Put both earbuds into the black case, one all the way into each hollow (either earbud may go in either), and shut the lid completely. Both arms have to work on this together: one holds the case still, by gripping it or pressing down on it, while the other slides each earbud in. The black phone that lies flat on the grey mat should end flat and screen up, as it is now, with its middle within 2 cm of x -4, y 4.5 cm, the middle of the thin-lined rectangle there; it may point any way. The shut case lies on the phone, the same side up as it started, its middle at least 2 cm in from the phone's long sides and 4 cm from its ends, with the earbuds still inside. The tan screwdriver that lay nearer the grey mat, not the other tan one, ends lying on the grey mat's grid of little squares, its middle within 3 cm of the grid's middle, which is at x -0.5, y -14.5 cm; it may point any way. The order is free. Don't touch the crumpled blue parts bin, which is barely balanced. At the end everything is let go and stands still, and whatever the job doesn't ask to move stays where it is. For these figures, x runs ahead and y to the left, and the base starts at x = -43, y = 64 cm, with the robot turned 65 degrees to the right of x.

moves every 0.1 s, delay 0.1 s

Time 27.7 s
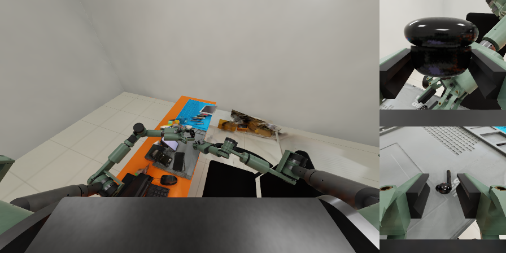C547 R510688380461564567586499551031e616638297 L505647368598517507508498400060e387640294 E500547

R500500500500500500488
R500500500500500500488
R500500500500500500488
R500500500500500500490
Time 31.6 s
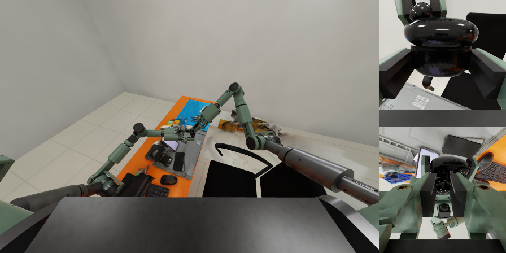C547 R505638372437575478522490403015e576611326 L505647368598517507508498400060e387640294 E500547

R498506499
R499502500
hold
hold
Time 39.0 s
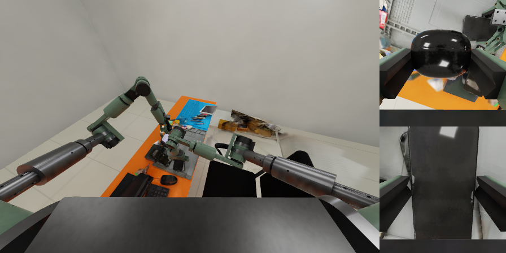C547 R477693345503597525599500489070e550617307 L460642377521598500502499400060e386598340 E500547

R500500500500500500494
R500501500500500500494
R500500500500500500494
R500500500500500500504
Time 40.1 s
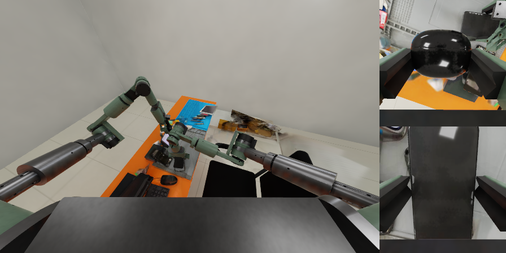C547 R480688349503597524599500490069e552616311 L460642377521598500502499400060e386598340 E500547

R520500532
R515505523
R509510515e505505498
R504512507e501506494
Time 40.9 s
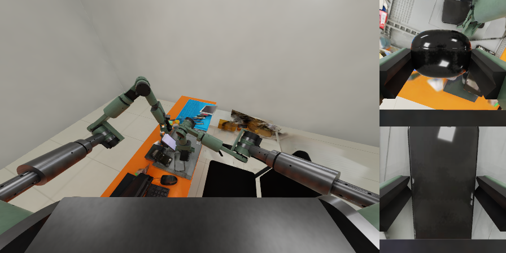C547 R488693362503597524599500489069e558617314 L460642377521598500502499400060e386598340 E500547

hold
R500500500500500500514
R500500500500500500506
R499500500500500500505
hold
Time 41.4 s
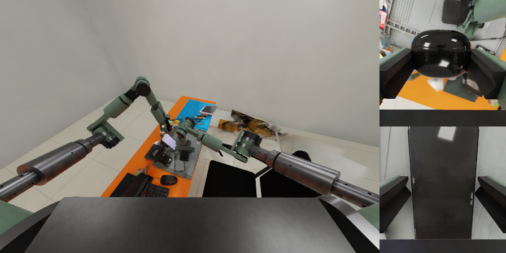C547 R488693362503597524599500489072e558617314 L460642377521598500502499400060e386598340 E500547

hold
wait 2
R500493500
R500486499
R501478501501499500500
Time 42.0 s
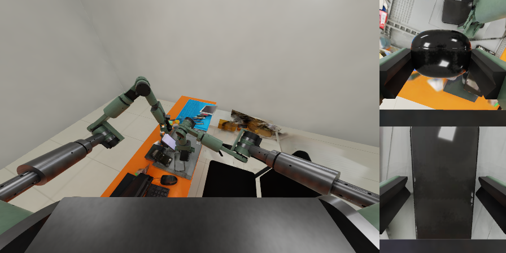C547 R488691362503597525599500490073e558616315 L460642377521598500502499400060e386598340 E500547

R502473503
R511473522505490502500
R520475539509482503500
R528478548511480504500e550510515
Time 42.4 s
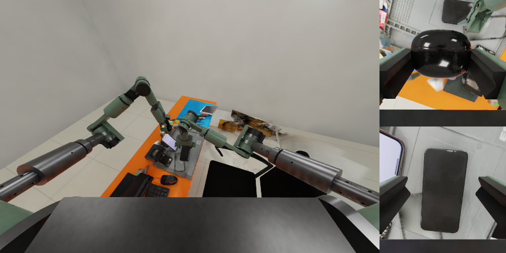C547 R490680368498595530600502501073e564615319 L460642377521598500502499400060e386598340 E500547

R528479548511479504500e552510511
R528481548511479504500
R527482550511479504500
R526487552511479505500 L511511493
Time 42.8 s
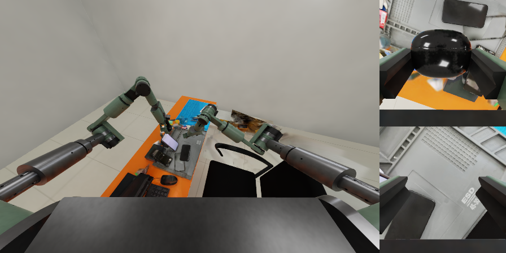C547 R501671388481589542594504535073e586618325 L460642377521598500502499400060e387598340 E500547

R525491554512478505500e548502501 L523522486
R523497555512477505500e540502498 L533533479
R521501554511478505500 L538539476
R519504554510479505500 L540541474
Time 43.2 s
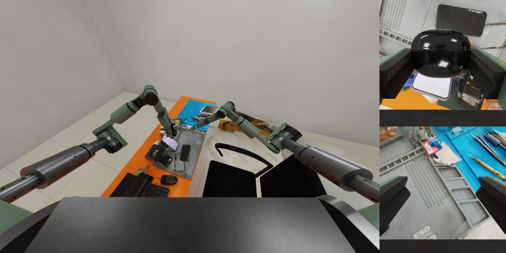C547 R510668410459579546574499567073e605617327 L470652371521598500503500400060e393604336 E500547

R516506554510479505500 L540540474e530527479
R513505548509482505500 L533540479e525525479
R511505541508485505500e479490510 L527539483
R507512528505491504500e475494506 L514536491
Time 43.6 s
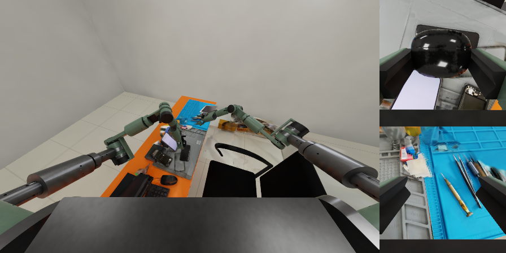C547 R518671431442570542549489586073e609613330 L485669361521598500502500400060e403613329 E500547

R501519514501496503500 L505532495
R499517505 L501524498
R499512501 L500517499
R499507500 L500509500
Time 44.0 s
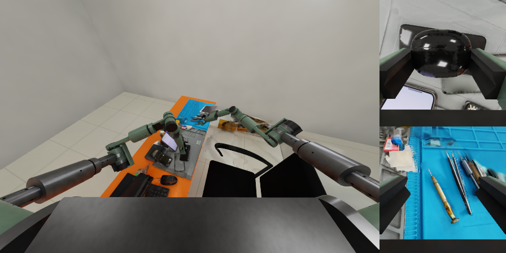C547 R519678436437567539543488589073e601611331 L487681359521598500503499400060e404618324 E500547

R499502500 L500503500
hold
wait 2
R500500500500500500494 L501504500
R500500500500500500494 L501508500
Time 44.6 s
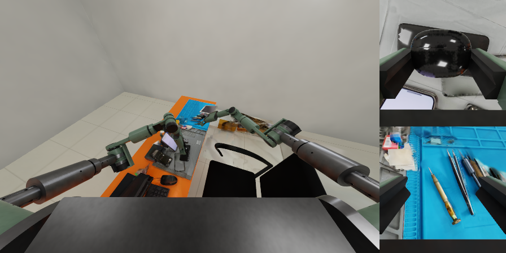C547 R519679436437567539543488589073e600611331 L487682360521598500503500400060e404618324 E500547

R500500500500500500494 L501510499
R500500500500500500488 L501512499
R501510502500502500488 L501510500
R501519505500504500488 L500508500
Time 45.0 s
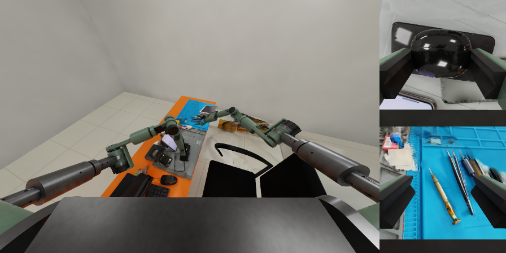C547 R519679437437567540544488589060e599612331 L488686359521598500503500400060e404620323 E500547

R500520503500503500488 L500506500
R499517500500501500488 L500506500e496498503
R499513499499500500488 L500505500e495497504
R499510500499500500488 L499504501
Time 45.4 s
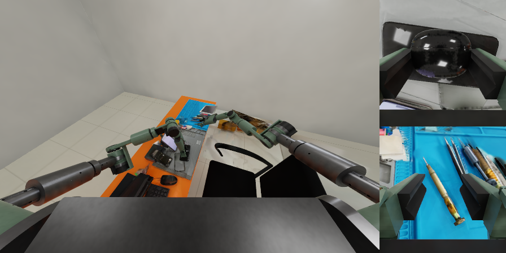C547 R519687438438567542546488588040e595612331 L488689359521598500502499400060e404620322 E500547

R499504501500500500490 L500502500
R499501500500500501493
hold
hold
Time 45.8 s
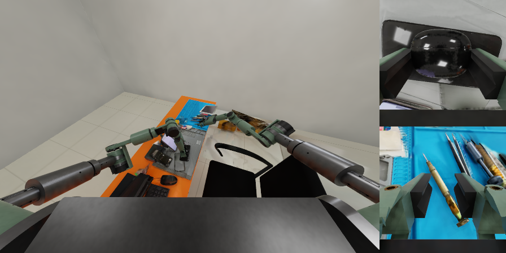C547 R519688438438566541546489588027e593611331 L488690359521598500502500400060e403619323 E500547

hold
hold
R500500500500500500494 L500501500500500500514
R500500500500500500494 L500500500500500500513
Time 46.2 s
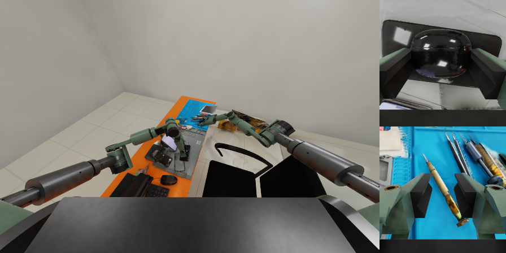C547 R519688438438566541547489588027e593611331 L488690359521598500502500400061e403619323 E500547

R500500500500500500488 L500500500500500500511
R500500500500500500488 L500500500500500500505
R500500500500500500489
R500500500500500500493
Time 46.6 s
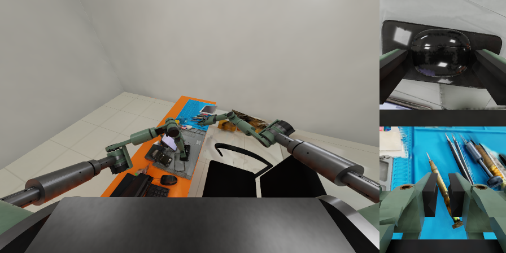C547 R519688438438566541547489588011e593611331 L488690359521598500502500400071e403619323 E500547

R500501500500500500494
R500500500500500500495
R500500500500500500495
R500500500500500500504
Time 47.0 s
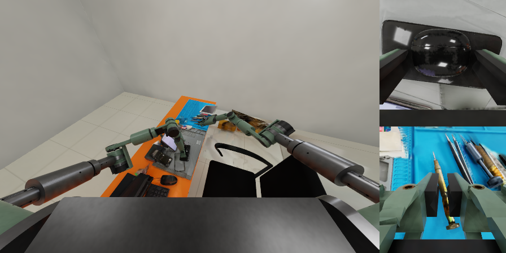C547 R519688438437566541547489588009e592611331 L488690359521598500502500400071e403619323 E500547

hold
hold
hold
R500489500 L500488500
R500478500 L500475500
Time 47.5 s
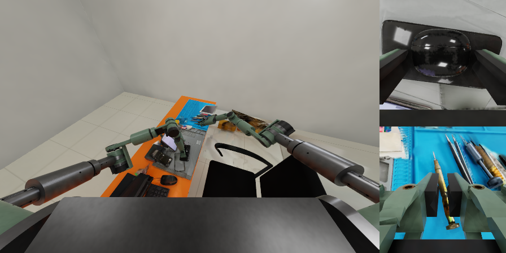C547 R518687438437566541547489588009e594612331 L488689359521598500502499400071e403619323 E500547

R493477488 L496462497
R484480475 L491454493
R477492462 L487453490
R472500456 L486455488
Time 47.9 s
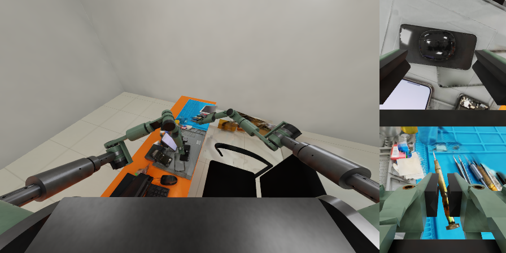C547 R512677431437565542547489587009e602616328 L485673356521598500502499400071e402616327 E500547

R471503454 L488463489
R470502456e499520479 L490470491
R475507463e494519480 L492479494
R478511468 L495484496e502500500
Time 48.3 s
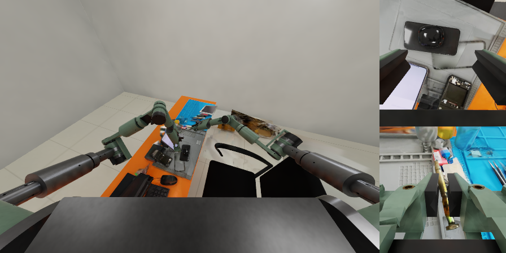C547 R501678413438566542547489588009e605624320 L481658352521598500502500400071e400613330 E500547

R489518482 L498492498e503502499
R496523494 L500498499
R499520498
R499514499
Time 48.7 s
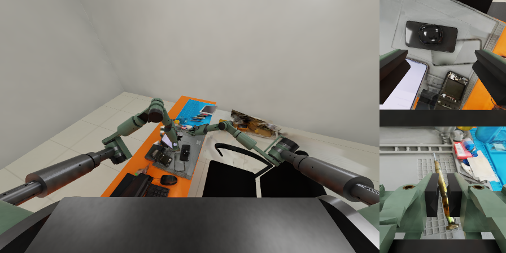C547 R497686407438566542547488588009e603628315 L479655352521598500502499400071e400612330 E500547

R499506499
hold
hold
hold
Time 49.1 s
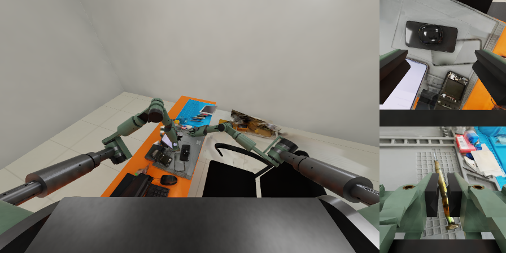C547 R497688407438566542547488588009e602629314 L479655352521598500502499400071e400612330 E500547

hold
R500501500500500500520
R500501500500500500520
R500500500500500500516
hold
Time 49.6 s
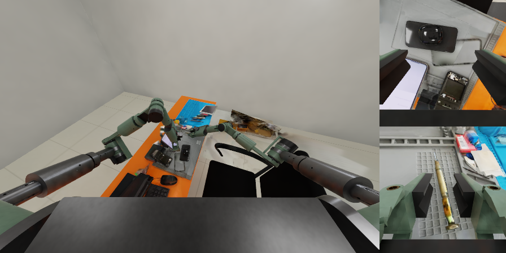C547 R497688407438566542547488588026e602629314 L479655352521598500502499400071e400612330 E500547

hold
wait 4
R500489500
R500477500
R511467500
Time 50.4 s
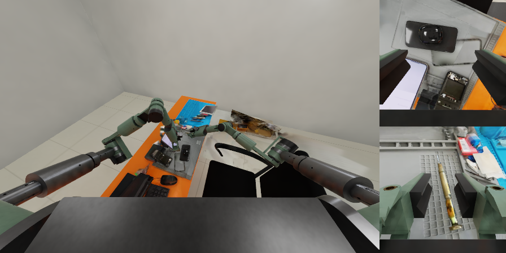C547 R496686406437566541547489588028e603628315 L479655352521598500502499400071e400612330 E500547

R522461501
R527464501
R526468501
R523474501
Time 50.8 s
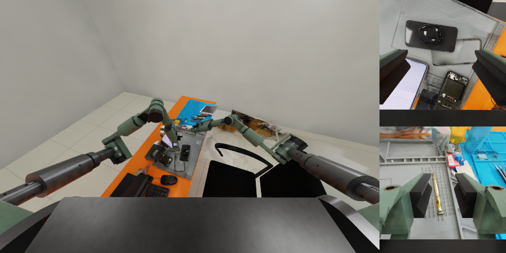C547 R504670406437566542546489588028e612626317 L479655352521598500502499400071e400612330 E500547

R519478501
R514485500
R510489500
R505494500
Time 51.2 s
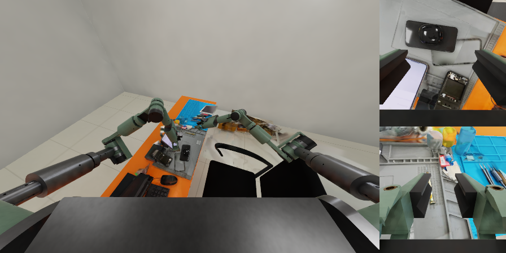C547 R511662406438566542546488588028e618623318 L479655352521598500502499400071e400612330 E500547

R501498500
R500500500
hold
hold
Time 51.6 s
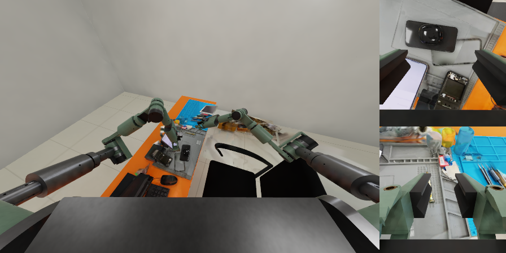C547 R512661406438566542547488588028e619623318 L479655352521598500502499400071e400612330 E500547

hold
hold
hold
hold
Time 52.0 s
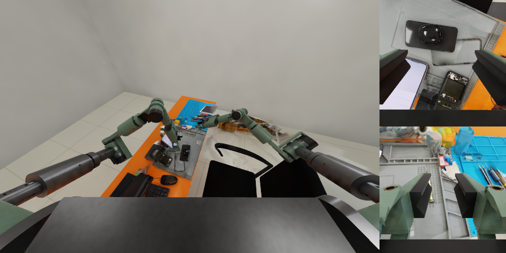C547 R512661406438566542547488588028e619623318 L479655352521598500502499400071e400612330 E500547

hold
hold
hold
hold
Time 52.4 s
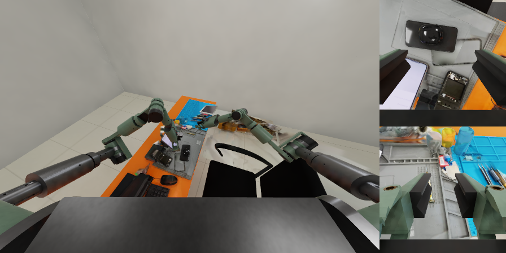C547 R512661406438566542547488588028e619623318 L479655352521598500502499400071e400612330 E500547

hold
hold
hold
hold
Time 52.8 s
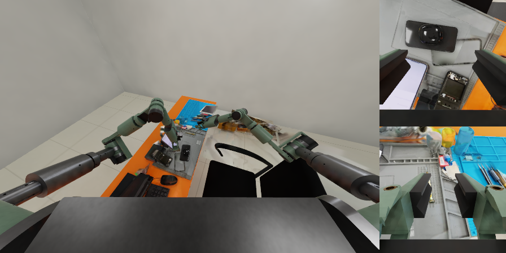C547 R512661406438566542547488588028e619623318 L479655352521598500502499400071e400612330 E500547

done
